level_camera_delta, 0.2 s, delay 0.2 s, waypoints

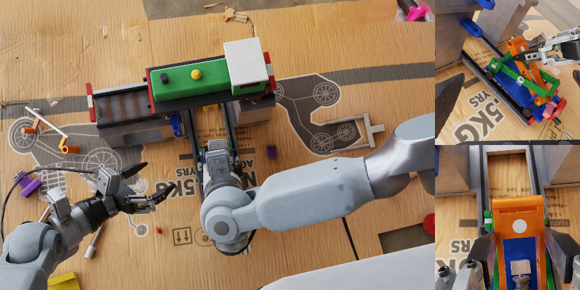R 1 1117 286, -5 83 56, 99 -4 15, 46. L -121 1060 234, 75 35 56, 65 -49 -58, 101. Camera 1206, 0 96 27, 100 0 0

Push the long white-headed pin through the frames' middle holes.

R501510496491500499455 L500500500500499499500
